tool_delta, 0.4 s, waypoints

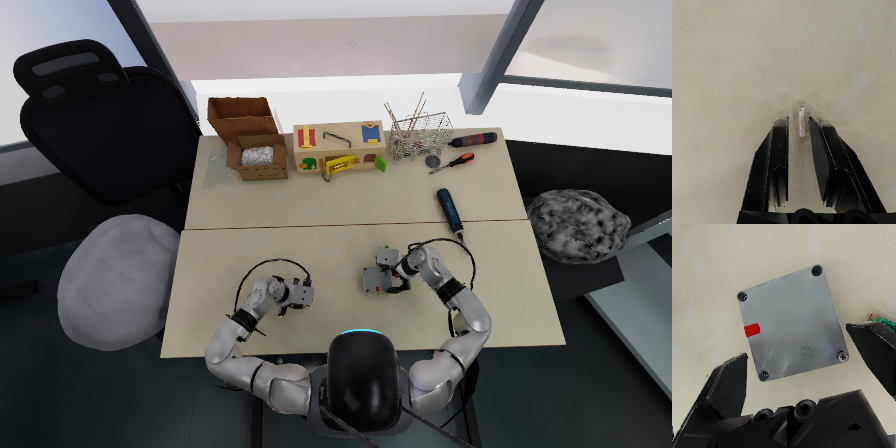R 138 966 265, -51 86 -5, -7 1 100, 78. L -103 1014 199, 48 88 -8, -17 0 -99, 14. Camera 1040, -1 91 41, 100 1 0

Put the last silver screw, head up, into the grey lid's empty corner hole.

R497499513499499501501 L505503504500442494501
